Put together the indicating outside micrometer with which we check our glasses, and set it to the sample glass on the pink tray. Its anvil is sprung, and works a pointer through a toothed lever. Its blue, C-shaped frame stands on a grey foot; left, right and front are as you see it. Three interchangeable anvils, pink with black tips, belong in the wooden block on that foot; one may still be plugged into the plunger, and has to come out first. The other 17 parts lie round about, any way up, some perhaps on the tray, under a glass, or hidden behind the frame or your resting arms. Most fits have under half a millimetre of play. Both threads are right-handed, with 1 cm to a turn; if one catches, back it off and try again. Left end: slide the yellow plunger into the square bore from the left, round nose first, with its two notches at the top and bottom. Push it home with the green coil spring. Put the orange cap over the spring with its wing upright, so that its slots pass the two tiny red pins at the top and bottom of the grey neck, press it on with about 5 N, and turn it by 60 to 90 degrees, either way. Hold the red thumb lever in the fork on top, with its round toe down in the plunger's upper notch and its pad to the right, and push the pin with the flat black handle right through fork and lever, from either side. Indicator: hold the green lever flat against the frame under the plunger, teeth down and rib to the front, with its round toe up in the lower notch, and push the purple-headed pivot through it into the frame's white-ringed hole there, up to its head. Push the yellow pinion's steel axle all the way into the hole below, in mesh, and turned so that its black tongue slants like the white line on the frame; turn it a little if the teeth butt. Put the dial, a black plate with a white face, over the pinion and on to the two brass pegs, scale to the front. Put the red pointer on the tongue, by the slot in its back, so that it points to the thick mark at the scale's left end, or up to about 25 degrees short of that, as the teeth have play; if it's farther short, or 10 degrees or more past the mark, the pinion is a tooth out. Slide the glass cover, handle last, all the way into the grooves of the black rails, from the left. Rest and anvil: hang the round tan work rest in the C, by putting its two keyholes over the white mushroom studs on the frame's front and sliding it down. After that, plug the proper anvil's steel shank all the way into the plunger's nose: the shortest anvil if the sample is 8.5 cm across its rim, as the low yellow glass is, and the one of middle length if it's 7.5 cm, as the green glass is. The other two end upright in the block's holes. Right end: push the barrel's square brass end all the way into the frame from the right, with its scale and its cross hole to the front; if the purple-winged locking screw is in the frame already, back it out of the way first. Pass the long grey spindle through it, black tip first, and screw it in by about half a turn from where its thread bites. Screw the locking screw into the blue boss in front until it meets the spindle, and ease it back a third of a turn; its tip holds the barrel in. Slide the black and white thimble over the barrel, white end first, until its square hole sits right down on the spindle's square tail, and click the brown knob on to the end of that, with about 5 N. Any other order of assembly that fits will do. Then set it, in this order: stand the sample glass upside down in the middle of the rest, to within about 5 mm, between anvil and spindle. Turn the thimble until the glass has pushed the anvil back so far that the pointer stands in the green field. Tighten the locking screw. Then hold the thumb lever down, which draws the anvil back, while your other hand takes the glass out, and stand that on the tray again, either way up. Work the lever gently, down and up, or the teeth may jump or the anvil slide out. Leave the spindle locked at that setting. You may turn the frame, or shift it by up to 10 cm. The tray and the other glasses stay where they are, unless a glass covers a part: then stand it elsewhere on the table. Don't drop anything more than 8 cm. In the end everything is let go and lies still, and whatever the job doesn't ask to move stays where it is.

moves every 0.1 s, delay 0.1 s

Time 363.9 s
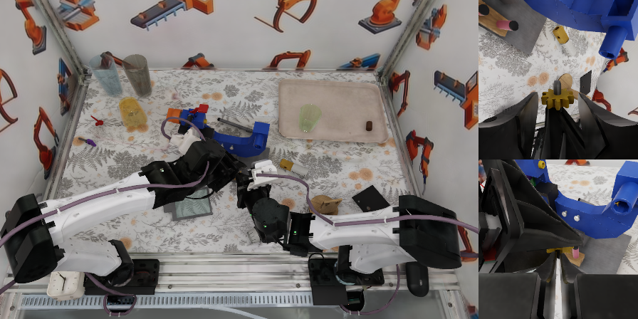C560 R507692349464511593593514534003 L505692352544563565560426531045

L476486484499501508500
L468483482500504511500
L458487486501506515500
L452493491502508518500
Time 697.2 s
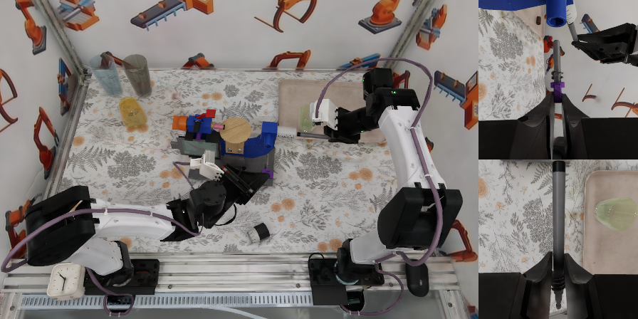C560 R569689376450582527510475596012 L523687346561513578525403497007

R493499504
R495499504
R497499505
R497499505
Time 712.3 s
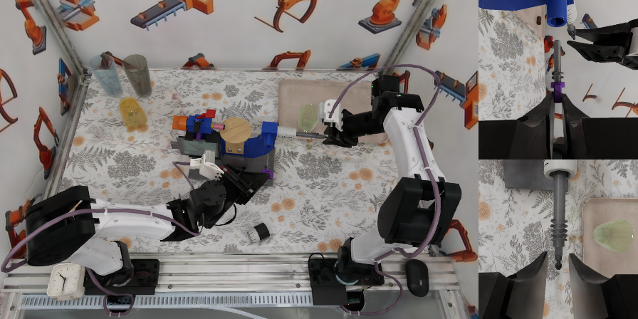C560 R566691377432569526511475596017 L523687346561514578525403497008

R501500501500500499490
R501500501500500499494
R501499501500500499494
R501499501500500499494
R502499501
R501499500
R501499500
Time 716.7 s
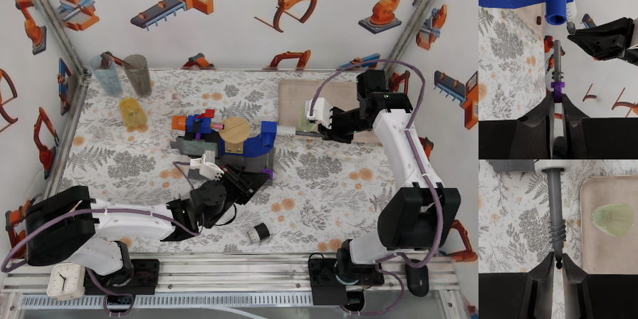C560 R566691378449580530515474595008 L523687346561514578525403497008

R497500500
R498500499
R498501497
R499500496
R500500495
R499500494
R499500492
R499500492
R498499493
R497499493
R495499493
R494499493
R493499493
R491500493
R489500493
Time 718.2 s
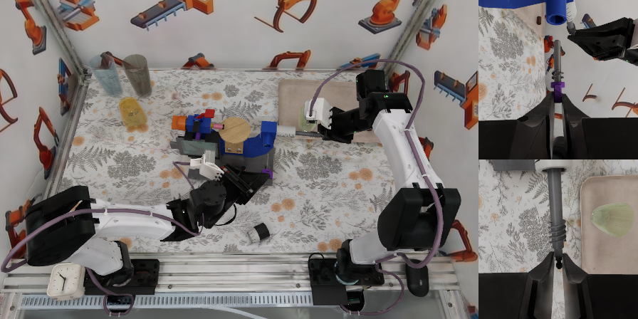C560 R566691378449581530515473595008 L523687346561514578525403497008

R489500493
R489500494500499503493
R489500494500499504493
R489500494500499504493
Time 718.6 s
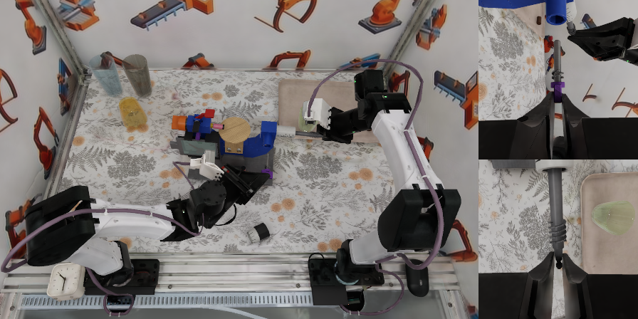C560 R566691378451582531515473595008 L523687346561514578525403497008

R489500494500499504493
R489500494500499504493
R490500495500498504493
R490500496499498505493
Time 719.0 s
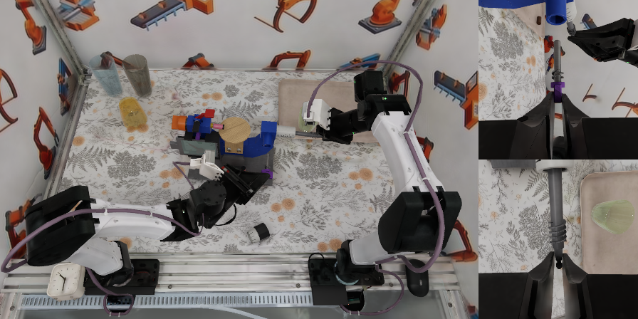C560 R566691378452582532516472595008 L523687346561514578525403497008

R490500496499498505493
R490500496499498505493
R490500496499498505493
R490500496498497505493
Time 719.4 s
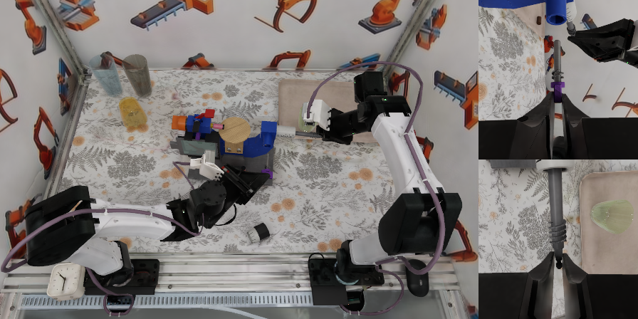C560 R566691378452581533516472595008 L523687346561514578525403497008

R490500496498497505493
R490500496498497505493
R490500496498498504493
R490500496498498504493
R491500496498498504493
R491500495498497505493
R491500495498497505493
R493499495498497505493
R494499496498497504493
R495499496498497504493
R497498497498497505493
R498498497498497505493
R498497497498497504493
R499497497498497504493
R499496498498497505493
R499495499498498505493
R498494501499499504493
R497494501499499504493
R496494501499499504493
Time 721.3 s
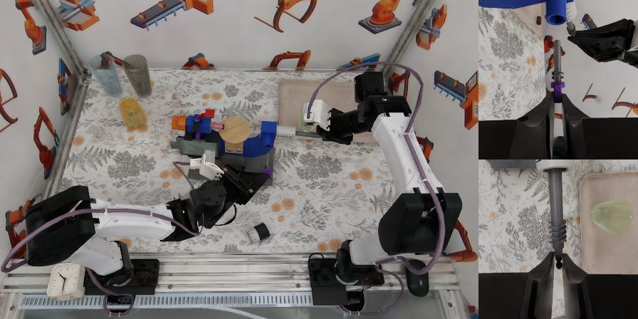C560 R566691378452581532516472595008 L523687346561514578525403497008

R495495500498499504493
R494495500498499504493
R493495500498499504493
R492495500498499504493
R490495500498498504494
R489495500498498504493
R489495500498498504493
R489496500498498504493
R489496500498498504493
R489496500498498504493
R489496500498498505493
R489496500498498505494
R489496500498498505493
R489496500498498505493
R489496500498497505493
R489496500498497505493
R489496500498497505493
R489496500498497505494
R489496500499497505493
R490495499498497505494
R490495498498497505493
R491495498498497505493
R493495498498497505494
R494494498498497505494
R495494498498497505493
R498493499498497505494
R500492500499497505493
R499492500499497505493
R499492500500498505493
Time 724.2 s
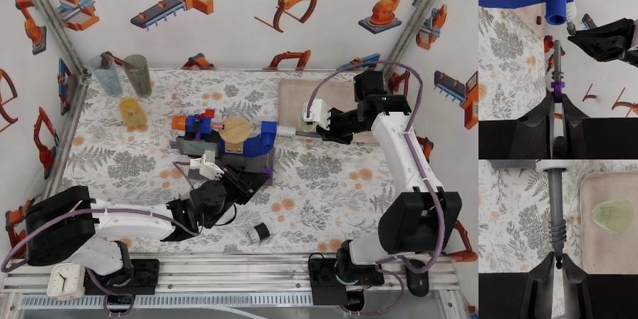C560 R566691378452582532516472595008 L523687346561514578525403497008

R499492500500498504493
R499492500500498504494
R499492500500498504494
R499492500500498504494
R499492500500498504493
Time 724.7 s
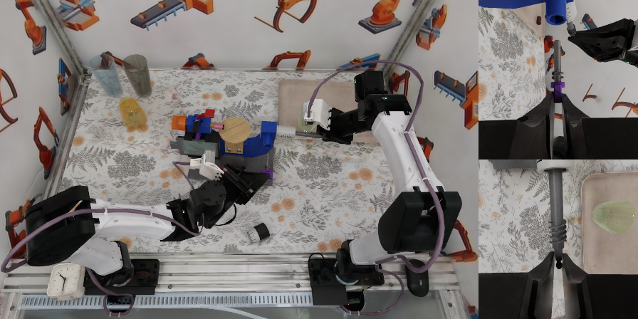C560 R566691377451581531516474595008 L523687346561514578525403497008

R500494501501499503493
R500495502
R500496502
R500497502
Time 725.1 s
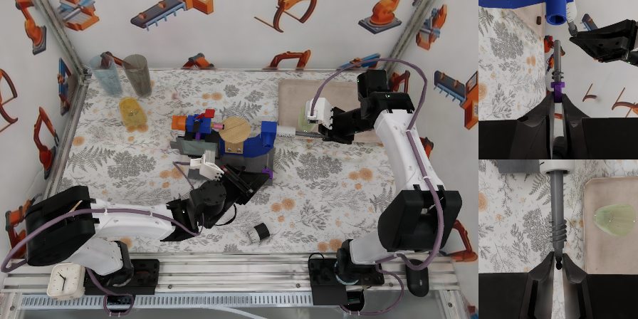C560 R566690377448580529515475596008 L523687346561514578525403497008

R500498502
R501498502
R501498502
R501498502
R500498502
R500498502
R501499502
R501499501
R500499501
R500499501
R500499501
R500499502
R499499503
R498499503
R496500503
R495500503
R493500503
R491501503
R489501502
R489501503
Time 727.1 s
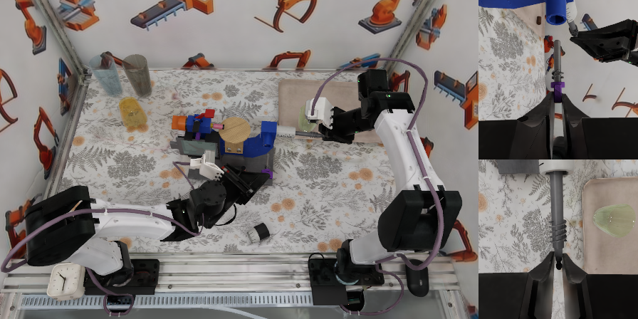C560 R566690377448580530516475596008 L523687346561514578525403497008

R490501502
R491501502
R491501502
R492501502
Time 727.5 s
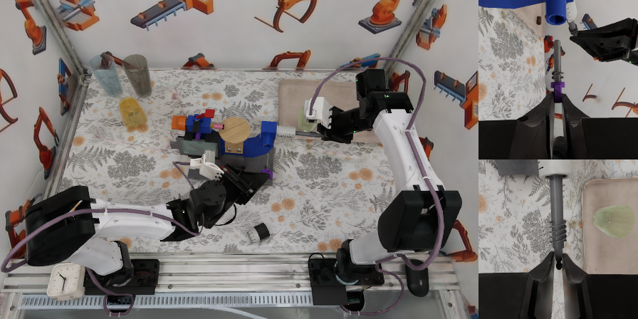C560 R565690377448580530516475595008 L523687346561514578525403497008

R492501502
R493501502
R494502501
R495502501
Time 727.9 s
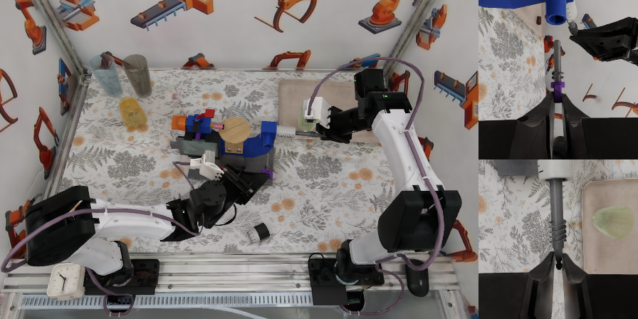C560 R564690377448580530516474595008 L523687346561514578525403497008

R495502501
R496502501
R496502501
R496502501
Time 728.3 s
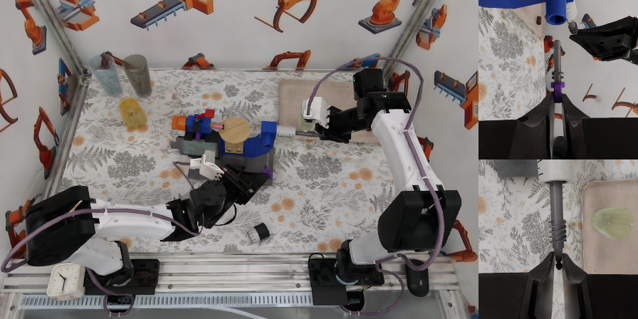C560 R564690378448580530515474595008 L523687346561514578525403497008

R498502500
R505502499
R508502499
R508501499499501497494
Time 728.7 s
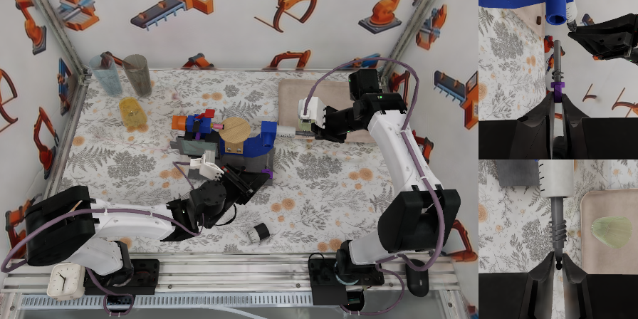C560 R561690378446578530514474595008 L523687346561514578525403497008

R507501500499502497494
R505501501499502497494
R501501500499502497494
R499502500499501497494
R497502500499501497494
R498502500
R498502500
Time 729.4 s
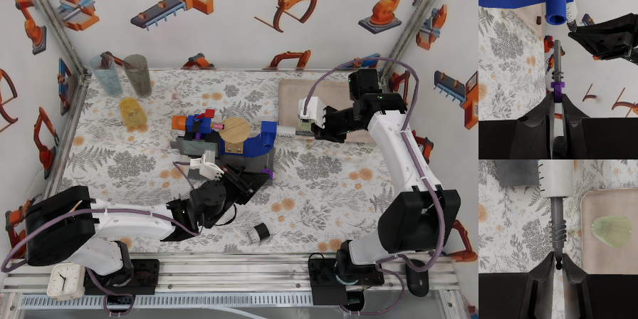C560 R561690378446579530515474595008 L523687346561514578525403497008

R498502500
R498502500
R498502500
R498502500
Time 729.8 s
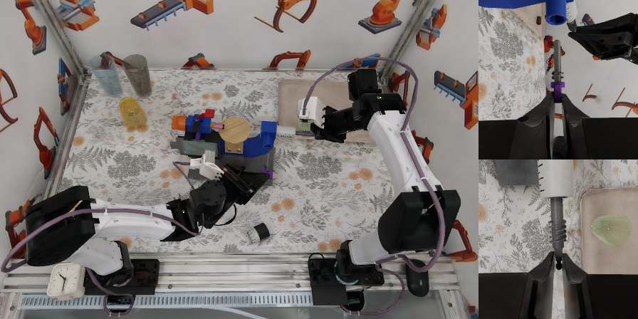C560 R560690378447579530515474595008 L523687346561514578525403497008

R499502500
hold
R501502500
R501502500
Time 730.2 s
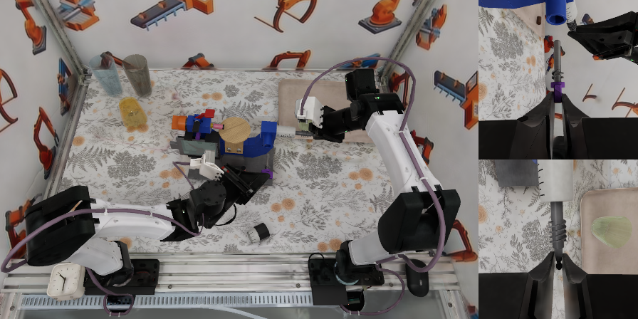C560 R560690378447579530515473595008 L523687346561514578525403497008

R502502500
R502501500
R502501500
R501501500
hold
R500501501
R499501502500501499494
R496501501
R493501501
R491501501499500501494
R492501501
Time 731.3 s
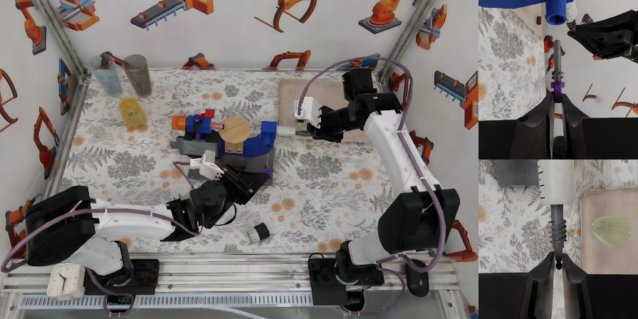C560 R559690378449580531515473595008 L523687346561514578525403497008

R493501500
R494500500
R494500500
R494500500
R494500500
R494500500
R495500500
R495500500
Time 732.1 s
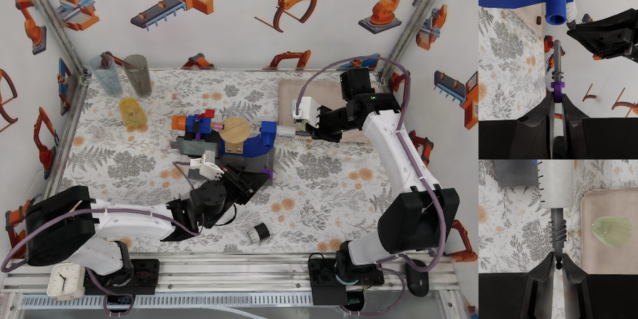C560 R558690378449581530515474595008 L523687346561514578525403497008

R497500500
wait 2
R498500501
R497499501501500501494
R496499502
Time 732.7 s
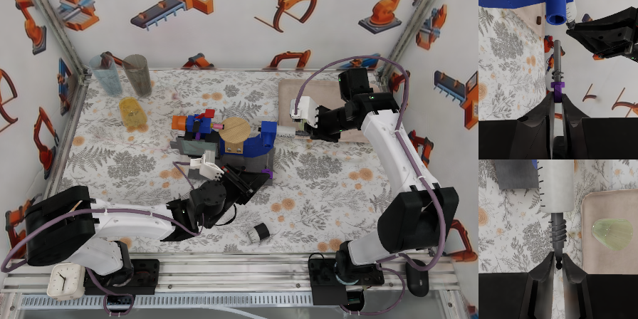C560 R557690378449580530515474595008 L523687346561514578525403497008

R495499502
R493499502
R492499502
R490500501
R491500501
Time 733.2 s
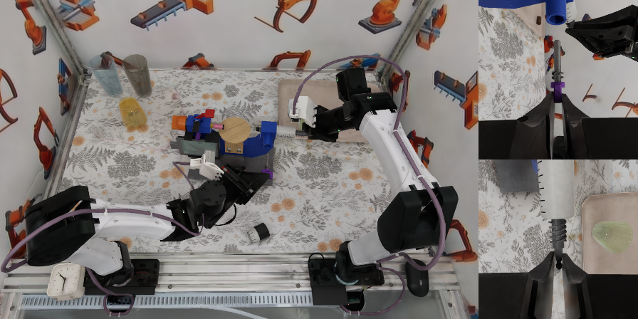C560 R556690378448580530515474595008 L523687346561514578525403497008

R493500500
R495500500
R497500500
R498500500
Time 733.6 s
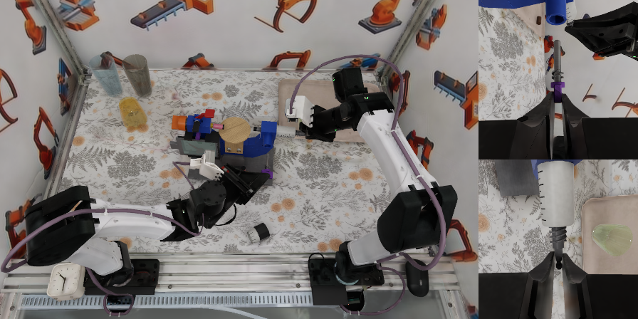C560 R554690379448580530515474595008 L523687346561514578525403497008

R498500500
R498500500
hold
hold
hold
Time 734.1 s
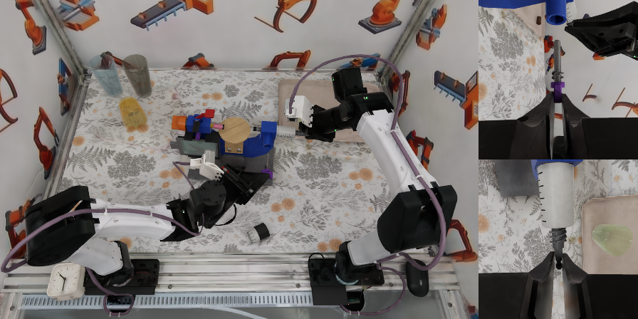C560 R554690379448580530516474595008 L523687346561514578525403497008

R498500501
R498500501
R495500501
R493500500
R493500501
R493500501
R493500501
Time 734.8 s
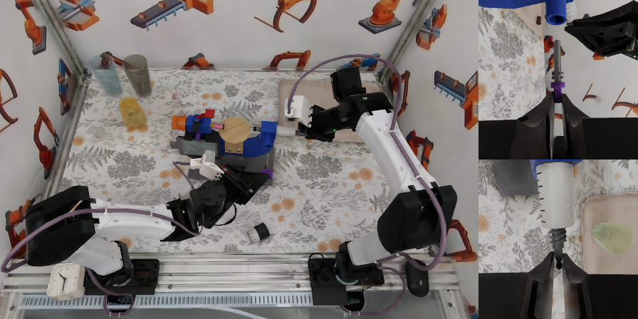C560 R554690379450581531517474595008 L523687346561514578525403497008

R493500500
R493500500
R493500501
R493500500501498502493
R493500500501498502493
R493500500501497502493
R493500501501497502493
R493500500501497502493
R493500500501497502493
R493500500501497502493
R493502493493498503493
R492503487488499504493
R492503484485499505493
R492503484479501506493
